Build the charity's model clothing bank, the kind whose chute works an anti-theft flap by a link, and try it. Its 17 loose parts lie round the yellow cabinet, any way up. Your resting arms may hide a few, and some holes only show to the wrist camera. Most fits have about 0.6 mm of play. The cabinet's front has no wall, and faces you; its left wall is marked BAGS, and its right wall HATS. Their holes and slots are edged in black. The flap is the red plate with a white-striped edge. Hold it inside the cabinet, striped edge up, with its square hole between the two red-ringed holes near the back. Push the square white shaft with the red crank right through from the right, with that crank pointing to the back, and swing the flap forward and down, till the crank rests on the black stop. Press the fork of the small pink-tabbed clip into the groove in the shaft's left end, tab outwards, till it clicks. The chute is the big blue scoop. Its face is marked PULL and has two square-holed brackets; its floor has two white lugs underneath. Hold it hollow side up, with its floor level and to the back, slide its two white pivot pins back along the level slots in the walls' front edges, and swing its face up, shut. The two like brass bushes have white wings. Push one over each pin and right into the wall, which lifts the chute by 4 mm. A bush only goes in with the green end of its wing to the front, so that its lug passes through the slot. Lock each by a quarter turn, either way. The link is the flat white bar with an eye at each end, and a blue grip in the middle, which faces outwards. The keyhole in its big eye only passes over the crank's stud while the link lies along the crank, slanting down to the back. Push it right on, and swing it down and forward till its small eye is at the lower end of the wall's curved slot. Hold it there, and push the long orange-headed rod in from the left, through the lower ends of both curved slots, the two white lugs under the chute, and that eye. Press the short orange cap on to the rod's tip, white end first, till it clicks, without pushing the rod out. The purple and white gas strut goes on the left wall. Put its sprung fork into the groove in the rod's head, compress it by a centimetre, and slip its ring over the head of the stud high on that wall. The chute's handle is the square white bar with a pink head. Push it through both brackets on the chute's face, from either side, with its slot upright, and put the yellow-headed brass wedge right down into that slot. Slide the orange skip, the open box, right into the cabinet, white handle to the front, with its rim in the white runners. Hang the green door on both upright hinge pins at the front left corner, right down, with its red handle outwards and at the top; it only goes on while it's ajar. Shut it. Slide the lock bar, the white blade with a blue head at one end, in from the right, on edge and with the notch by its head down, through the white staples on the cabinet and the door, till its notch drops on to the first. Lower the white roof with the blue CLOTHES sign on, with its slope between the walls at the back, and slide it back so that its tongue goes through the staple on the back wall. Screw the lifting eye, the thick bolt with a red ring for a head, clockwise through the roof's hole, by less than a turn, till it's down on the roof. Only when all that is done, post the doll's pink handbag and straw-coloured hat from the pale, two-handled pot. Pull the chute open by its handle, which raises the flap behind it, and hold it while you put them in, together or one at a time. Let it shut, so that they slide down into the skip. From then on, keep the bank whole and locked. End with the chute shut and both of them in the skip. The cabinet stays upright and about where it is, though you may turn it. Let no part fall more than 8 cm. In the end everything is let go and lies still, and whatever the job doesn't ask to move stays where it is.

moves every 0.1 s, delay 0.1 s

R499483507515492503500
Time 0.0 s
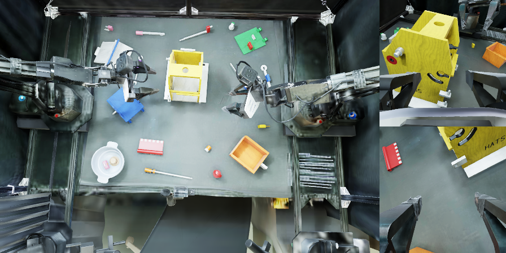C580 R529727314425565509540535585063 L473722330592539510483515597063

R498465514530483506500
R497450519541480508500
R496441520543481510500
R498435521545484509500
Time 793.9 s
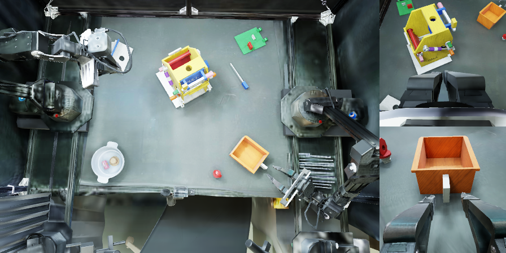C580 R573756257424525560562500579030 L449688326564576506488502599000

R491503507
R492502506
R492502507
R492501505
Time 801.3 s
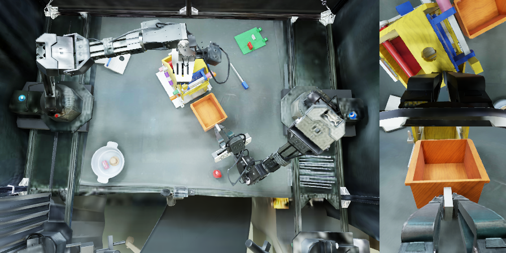C580 R524749298451525583586500551009 L490713334498600496496504600000

R498501498 L496508502
R498501498 L497509502
R498501498 L497509502
R498501498 L497510502
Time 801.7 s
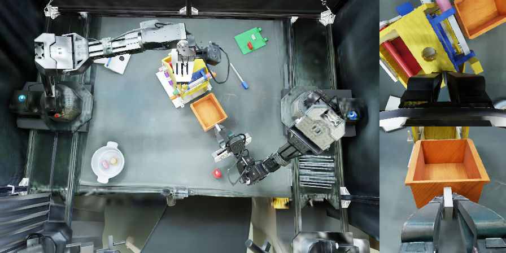C580 R524749298451525583586500551009 L490713334498600496496504600000

R498501497 L497510502
R498501498 L496510502
R498500498 L497510502
R498501498 L497509502
R499500498 L497510502
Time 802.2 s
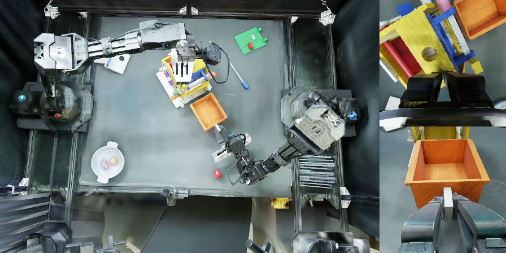C580 R523749297451525583586500551009 L490713334499600496496504600000

R499501498 L496510502
R499500498 L497511503
R499500498 L497510502
L497510502
R499501498 L497510502
L497510502
R499500498 L496510502
R499500498 L496510502
R499500498 L497510502
L497510502
L497510502
L497510502
L497510502
R498503502 L496510503
R497507504 L497510502
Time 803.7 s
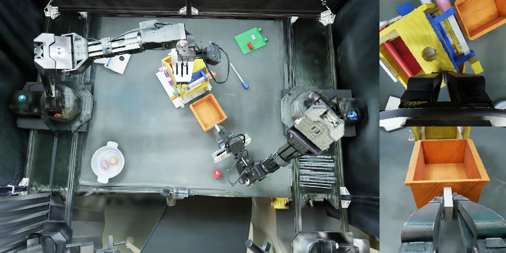C580 R523749297450525583586500551009 L490713334499600496496504600000

R495508507 L497509502
R495508510 L497510502
R497505509 L497510502
R497504508 L497510502
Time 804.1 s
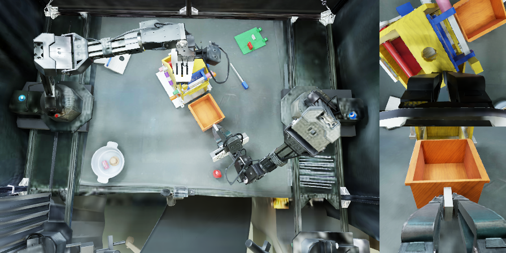C580 R522751298450525583586500552009 L490713334499600496496504600000

R496504508 L496510503
R497503508 L496510502
R497501510 L497510502
R497500510 L496509502
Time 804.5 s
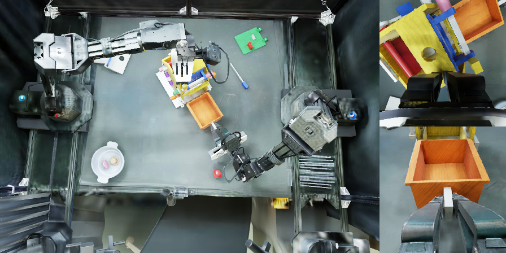C580 R520752300450525583585500552009 L490713334499600496496504600000

R498499511 L496510502
R500499509 L497510502
R501499507 L497510502
R502499504 L497509502
